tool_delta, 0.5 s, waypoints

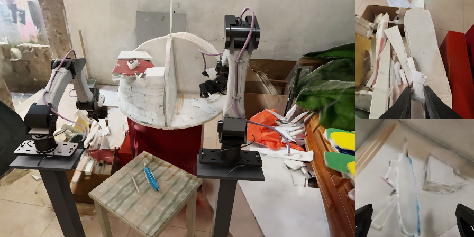R 152 510 1071, -29 74 60, 87 -5 49, 88. L -437 730 1240, -1 68 74, 100 -2 3, 13. Camera 1158, 0 52 85, 100 0 0

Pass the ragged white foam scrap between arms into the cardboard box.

R508543528491495511501 L477476569523495483487
